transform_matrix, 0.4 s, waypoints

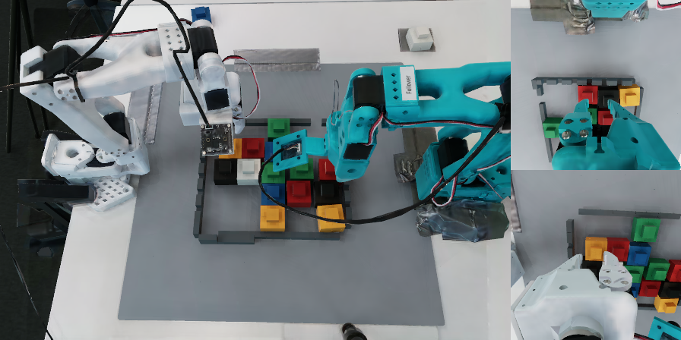R -48 -72 62, 1 0 -100, -11 99 0, 23. L -5 76 62, -2 0 -100, 100 6 -1, 24. Camera 247 4 547, -44 -6 -90, -8 100 -3
right matrix: -0.994 -0.109 0.008 -0.048 -0.109 0.994 -0.001 -0.072 -0.008 -0.002 -1.000 0.062; gripper: 0.023
left matrix: -0.060 0.998 -0.015 -0.005 0.998 0.060 0.004 0.076 0.005 -0.015 -1.000 0.062; gripper: 0.024

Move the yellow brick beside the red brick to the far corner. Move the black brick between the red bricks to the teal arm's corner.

right matrix: -0.997 -0.078 0.003 -0.042 -0.078 0.997 0.012 -0.068 -0.004 0.012 -1.000 0.049
left matrix: -0.055 0.998 -0.012 0.011 0.998 0.055 -0.012 0.068 -0.011 -0.013 -1.000 0.046; gripper: 0.023
